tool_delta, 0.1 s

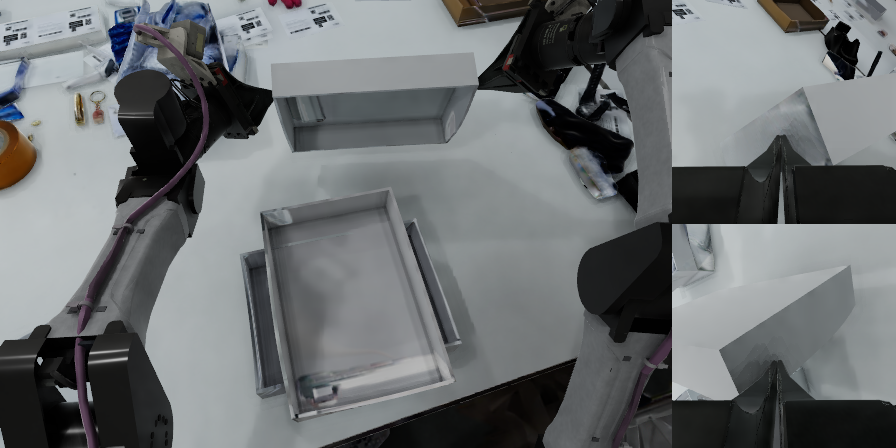R 214 446 487, -46 66 59, 80 60 -5, 0. L -103 460 471, 50 5 87, 78 -46 -42, 0. Camera 703, 0 88 48, 100 0 0

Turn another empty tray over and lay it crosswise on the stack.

R507439456519508486500 L555562496494499502500
